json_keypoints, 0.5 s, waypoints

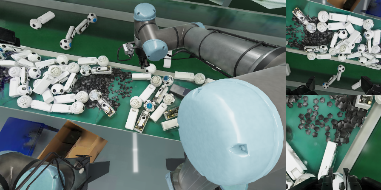R 522 -39 100, 0 1 -100, 96 27 0, 23. L 373 361 434, 48 0 -88, -1 100 -1, 88. Camera 69 -2 760, 39 -5 -92, -5 -100 3
{"right": {"points": [522.7, -39.2, 220.1, 501.6, -44.3, 100.2, 542.9, -32.9, 100.1]}, "left": {"points": [315.9, 361.2, 539.5, 373.1, 414.4, 433.7, 373.6, 306.9, 434.6]}}

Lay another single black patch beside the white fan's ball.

{"right": {"points": [468.5, 37.9, 172.1, 447.3, 32.4, 52.2, 488.7, 44.7, 52.1]}}
